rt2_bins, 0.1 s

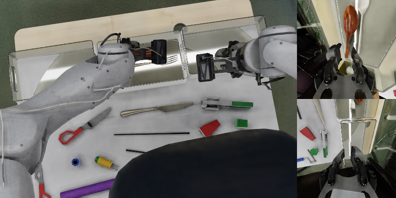R 410 -210 158, 21 25 -94, 98 -4 21, 18. L 504 42 51, 38 -17 -91, -91 11 -40, 29. Camera 187 34 1117, 16 -2 -99, -15 -99 0

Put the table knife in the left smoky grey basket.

0 128 128 128 128 128 128 216 127 129 137 129 129 128 192
